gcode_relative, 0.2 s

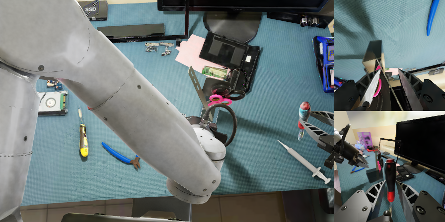R 284 -313 190, 57 71 -41, 78 -62 0, 23. L 293 -76 115, 55 -5 -83, 21 97 8, 42. Camera 103 -21 807, 28 2 -96, 7 -100 0

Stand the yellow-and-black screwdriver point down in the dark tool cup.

T1 G91 G1 X0.0 Y0.0 Z0.0 A0.0 B0.0 C0.0 S0.0
T2 G91 G1 X-7.5 Y53.9 Z-0.6 A0.5 B11.2 C4.4 S43.9
